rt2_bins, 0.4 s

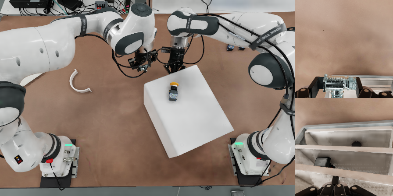R 342 -113 162, -75 12 -65, 10 -95 -29, 0. L 365 45 259, 0 0 -100, 39 -92 0, 61. Camera -95 27 1024, 36 0 -93, -1 -100 -1

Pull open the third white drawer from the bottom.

0 161 142 127 140 96 128 255 128 128 128 128 128 128 195
